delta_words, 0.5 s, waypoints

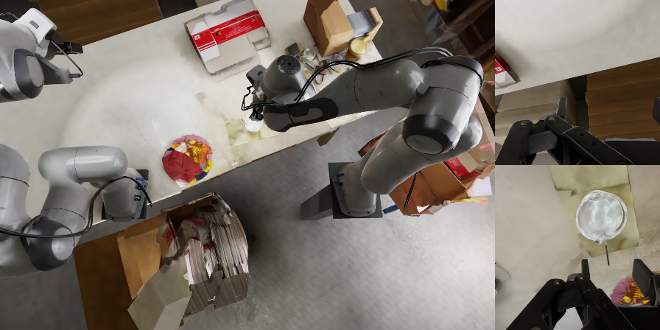R 33 1077 497, -27 96 3, -8 1 -100, 50. L -559 829 583, -2 86 50, -100 1 -4, 88. Camera 1247, 1 97 25, 100 -1 0

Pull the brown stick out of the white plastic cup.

R left 43 down 68 near 1 ccw 4 open 1
